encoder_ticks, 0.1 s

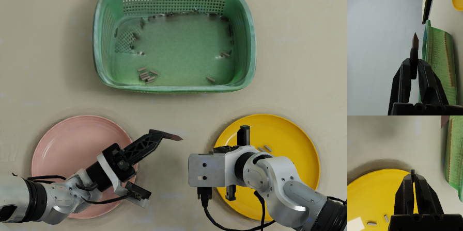R joints -62 -71 70 -31 25 37 32, 282 -71 89, 36 44 -82, 88 13 46, 4. L joints -65 54 -119 -13 13 22 58, 294 33 106, 65 -76 9, 11 -3 -99, 11. Camera 81 -18 927, 30 3 -95, 11 -99 0
1347,1238,2847,1694,2333,2471,2416,4,1308,2667,697,1898,2193,2300,2711,11

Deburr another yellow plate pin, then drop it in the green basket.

1371,1347,2735,1592,2487,2742,2172,0,1308,2667,697,1898,2193,2300,2711,0
